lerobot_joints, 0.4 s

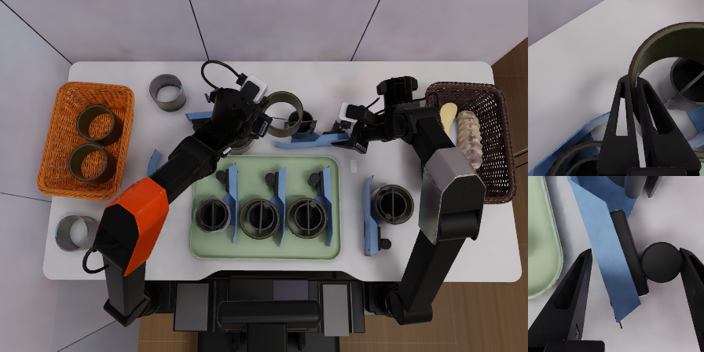R joints 7 125 -97 42 37 -63, 421 -177 48, 16 62 -77, 97 -25 0, 58. L joints -35 121 -94 4 1 2, 465 9 139, 68 -48 -56, -59 -81 -1, 6. Camera 145 4 847, 20 1 -98, 1 -100 -1
{"right_j1.pos": 7.1, "right_j2.pos": 125.1, "right_j3.pos": -96.9, "right_j4.pos": 42.2, "right_j5.pos": 36.7, "right_j6.pos": -63.2, "right_grip.pos": 62, "left_j1.pos": -35.4, "left_j2.pos": 120.6, "left_j3.pos": -94.4, "left_j4.pos": 3.8, "left_j5.pos": 0.7, "left_j6.pos": 1.8, "left_grip.pos": 6}

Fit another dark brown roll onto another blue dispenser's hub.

{"right_j1.pos": 7.1, "right_j2.pos": 125.1, "right_j3.pos": -96.9, "right_j4.pos": 42.2, "right_j5.pos": 36.7, "right_j6.pos": -63.2, "right_grip.pos": 18, "left_j1.pos": -37.4, "left_j2.pos": 128.5, "left_j3.pos": -107.8, "left_j4.pos": 9.7, "left_j5.pos": -1.3, "left_j6.pos": 3.1, "left_grip.pos": 0}
